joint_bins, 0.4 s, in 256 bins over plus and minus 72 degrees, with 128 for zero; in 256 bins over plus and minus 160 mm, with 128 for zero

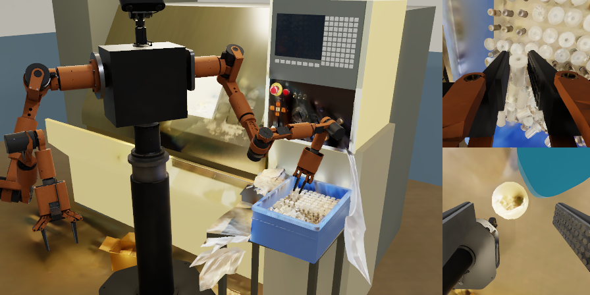R joints 117 -68 -83 -116 29 128 8, 366 -392 282, 25 4 -97, -1 -100 -4, 72. L joints 33 93 -1 90 -109 99 -37, 206 594 183, -23 -18 -96, 77 56 -29, 18. Torso joints 58. Base. Camera 1553 -477 992, -83 43 -34, 46 89 0

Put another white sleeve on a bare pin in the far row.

128 128 128 128 128 128 128 254 131 132 136 102 156 122 64 48 128 128 128 128
